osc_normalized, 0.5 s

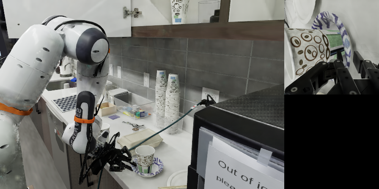R 487 110 33, 72 -41 -56, -48 28 -83, 26. Camera 13 -618 626, 56 78 -27, 81 -59 0

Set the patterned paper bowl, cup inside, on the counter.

[-0.056, 0.035, 0.047, 0.000, 0.000, 0.000, 0.40]
